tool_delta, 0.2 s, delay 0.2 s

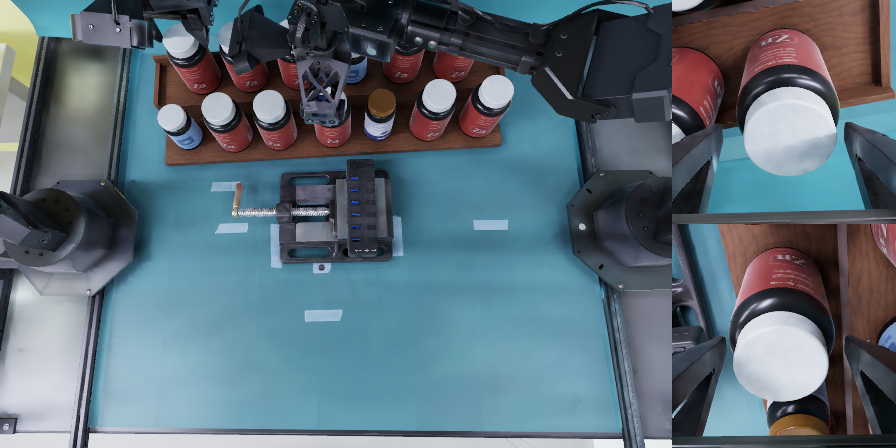R -28 553 325, 2 100 -1, 8 1 100, 65. L -249 506 403, -1 100 -1, -99 0 14, 66. Camera 676, -3 97 22, 100 3 0

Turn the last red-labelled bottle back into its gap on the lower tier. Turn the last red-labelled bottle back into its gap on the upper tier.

R500500468500501500501 L500500463500500500501
